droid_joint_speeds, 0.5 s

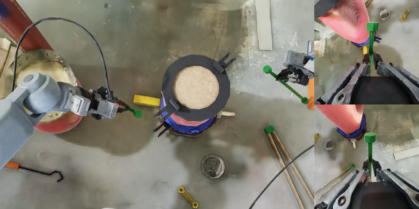R joints -9 48 -41 54 8 -4 -68, 532 -267 189, -2 38 -92, 100 -3 -3, 10. L joints 65 -37 -5 -98 10 -9 52, 354 175 192, 18 -62 -76, -94 13 -32, 10. Camera 133 39 1247, 23 4 -97, 18 -98 0

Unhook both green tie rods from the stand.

[0.01, 0.04, -0.19, 0.11, -0.29, -0.29, 0.07, 1.00, -0.46, -0.21, 0.29, 0.23, 0.48, 0.14, 0.28, 1.00]
